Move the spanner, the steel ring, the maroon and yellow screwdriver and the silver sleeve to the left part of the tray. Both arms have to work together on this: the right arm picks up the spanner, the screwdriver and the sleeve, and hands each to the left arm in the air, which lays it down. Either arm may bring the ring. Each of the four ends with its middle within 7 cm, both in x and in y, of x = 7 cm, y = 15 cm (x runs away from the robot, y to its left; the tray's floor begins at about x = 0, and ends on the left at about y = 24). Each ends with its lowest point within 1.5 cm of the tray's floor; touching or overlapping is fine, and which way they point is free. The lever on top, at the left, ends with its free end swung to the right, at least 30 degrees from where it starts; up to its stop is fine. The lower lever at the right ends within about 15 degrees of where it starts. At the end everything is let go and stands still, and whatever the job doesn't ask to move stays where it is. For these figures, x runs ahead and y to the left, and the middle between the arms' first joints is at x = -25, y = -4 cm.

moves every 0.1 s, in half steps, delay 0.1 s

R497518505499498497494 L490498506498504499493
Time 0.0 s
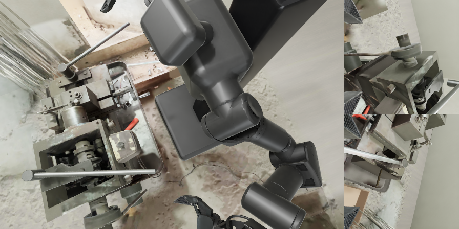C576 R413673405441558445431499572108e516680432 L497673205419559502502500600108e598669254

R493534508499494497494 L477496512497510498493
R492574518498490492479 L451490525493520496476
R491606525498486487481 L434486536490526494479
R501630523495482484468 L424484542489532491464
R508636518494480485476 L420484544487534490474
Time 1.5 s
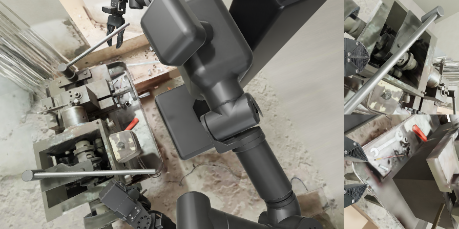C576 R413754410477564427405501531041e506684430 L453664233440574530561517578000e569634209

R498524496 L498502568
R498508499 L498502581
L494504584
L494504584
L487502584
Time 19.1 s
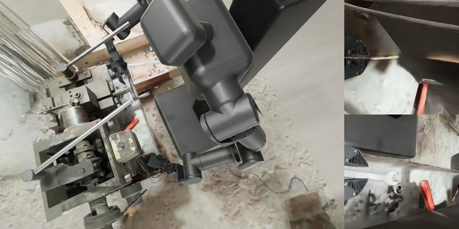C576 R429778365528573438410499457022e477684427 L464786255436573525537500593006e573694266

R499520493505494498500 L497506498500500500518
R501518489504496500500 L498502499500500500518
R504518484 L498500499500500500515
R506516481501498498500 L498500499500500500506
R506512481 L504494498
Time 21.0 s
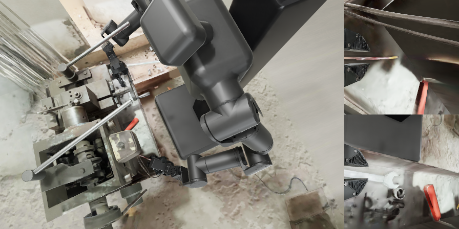C576 R431785361532575443412502453022e474687421 L469782253436573525537500593022e579690263

R502510501500500500505
R500508500500500500505
R500508500500500500505
R500508500
R500508500
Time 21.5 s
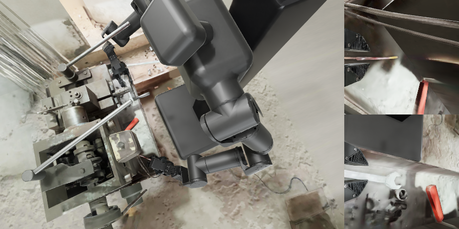C576 R431787361532575443412502453027e473688419 L469782253436573525537500593022e579690263

R500508500
R502506501
R502506501
R502506501500500500491
R503506499500500500491
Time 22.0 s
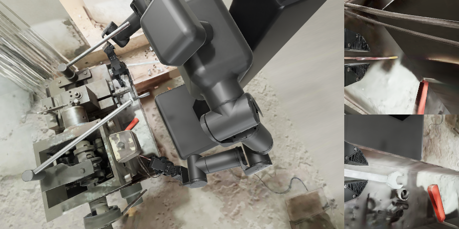C576 R430788361532575442412502453027e472688418 L469782253436573525537500593022e579690263

R503502499500500500489
R500500500500500500493
hold
hold
hold
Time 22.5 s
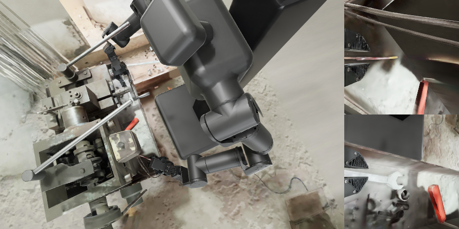C576 R431789361532575442412502453015e472688417 L469782253436573525537500593022e579690263

hold
hold
R500500500500500500485
R500500500500500500485
R500500500500500500486
R500500500500500500486
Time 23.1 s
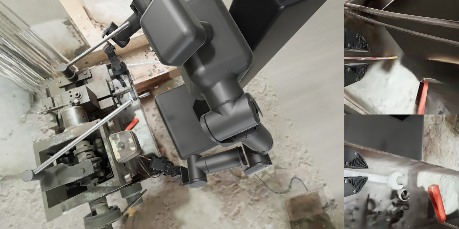C576 R431789361532575442412502453015e472688418 L469782253436573525537500593022e579690263

R500500500500500500486
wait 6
R499494502 L500490516504502500500
R501490503 L499480530506502501500
R498482503 L499460564512508502505
R497476505 L500446594517512503505
R494468506496500502490 L508438615516522504508
R494462506495500504490 L520438624514528503506
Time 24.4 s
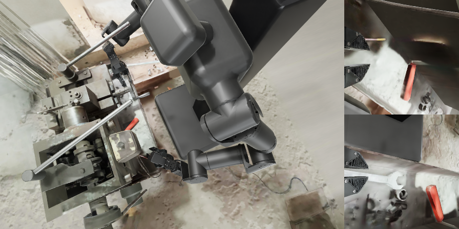C576 R431785362532575442412502453015e473687420 L469773267438569536544492590027e582688264

R489462503487500511490 L533448624506532501508
R486464497479500516490 L541456627501536503506
R490466490475504520490 L542468634502534505507
R494464483473506524490 L536474635500532509500
R517464473473512524490 L526480641500528512500
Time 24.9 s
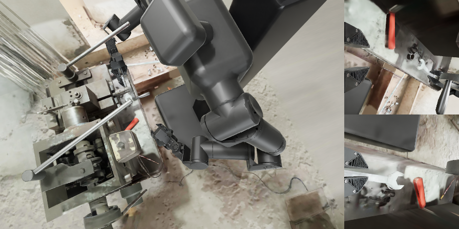C576 R428775360520567429412479457015e480685426 L478761301450566556569492572038e588684264

R538464466477518521490 L518482643501524514500
R568466460484520516490 L515486640498526515500
R582466461489520515490 L516490633495530513500
R588468470498518512490 L511494598495524509500
R587474480507516508490 L507496568497518505500
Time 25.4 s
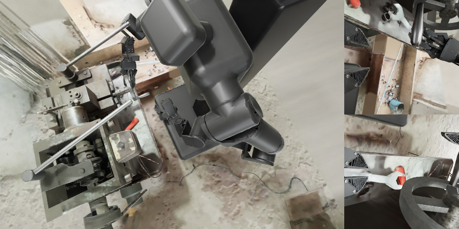C576 R441767351496560420412460475015e502681433 L482758333457562565584502554038e587686267

R578474491516510509490e618462507 L504500530499510502500
R572476499520506509490e607458501 L500498512
R551478520529494510490
R539482536539484508490
R536482530541474496490
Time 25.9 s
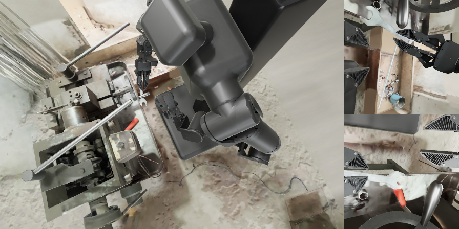C576 R456764353490575434415460467015e522674435 L483758336459562566586503551038e585687268

R549482511539468480490
R563480478527472469490
R578478452515482460490
R566482448505490466490
R542486455500496479490
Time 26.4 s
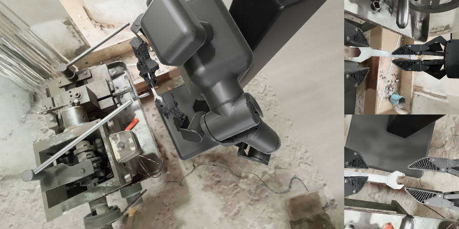C576 R472761353523588458419493442014e518674437 L483758336459562566586503551038e585687268

R518492476500498491490
R505494487
R498498495
R500498496
R499498497
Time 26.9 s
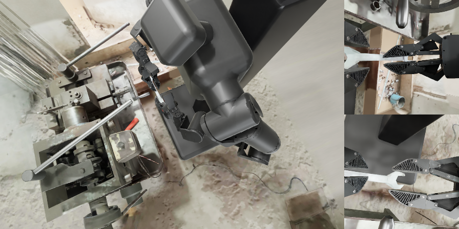C576 R476760349529586459420499441014e517677434 L483758337459562567586503551038e585687268

R499498497
R499498497
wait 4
L496506507
L492514514
L485522522
L483526525
L486518520
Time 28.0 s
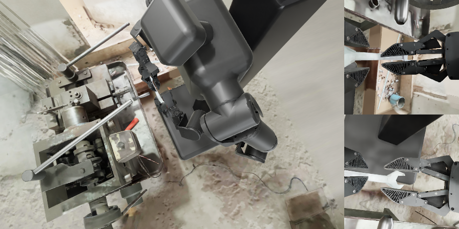C576 R476760349529586459420499441014e517677434 L481761340459562567586503550038e583689270

L490512513
L494506503501500503462
L497502501501500503462
L501502498500500500472
L501502498498500499486
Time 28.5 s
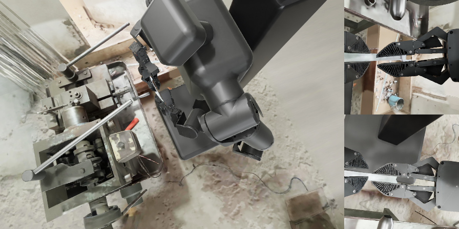C576 R476760349529586459420499441014e517677434 L479763342458561567586504550015e581691272

L501502498498500499486
L501502498500500500486
hold
hold
hold
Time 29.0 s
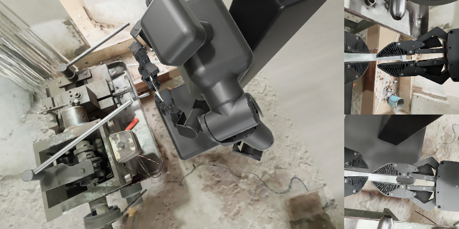C576 R476760349529586459420499441014e517677434 L479763342458561567586504550015e581691272

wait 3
R500500500500500500517
R500500500500500500517
R500500500500500500515
R500500500500500500506 L497496501
L497496501
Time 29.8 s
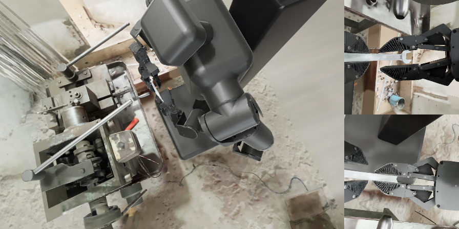C576 R476760348529586459420499441029e517677434 L480764342459562567586503550015e581691271

L497496501
L499496502
hold
R496488507
R490476513
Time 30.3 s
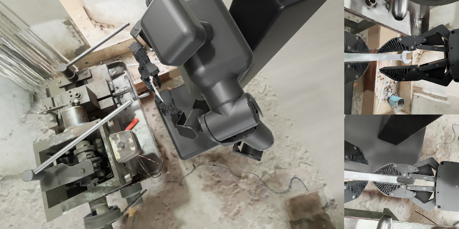C576 R476760348529586458420498441030e518677434 L480764342459562567586504550015e581691271

R483466539498514503500 L498500483499496497490
R477462561499526506500 L497502464498492496490
R478478584501542507500 L492508424494486494490
R474494591497556510500 L492512397493482492490
R472510594498564508500 L486512375494480494490
